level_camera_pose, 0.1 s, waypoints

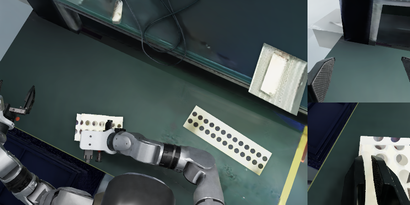R -189 898 103, -77 62 14, 8 -13 99, 9. L -355 777 227, 18 26 95, 98 -1 -18, 82. Camera 959, 0 97 23, 100 0 0
R453724276423562514508487599009 L411694307518526595598499482082

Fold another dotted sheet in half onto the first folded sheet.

R448728275422561512504487599000 L411694307517525595599498483082
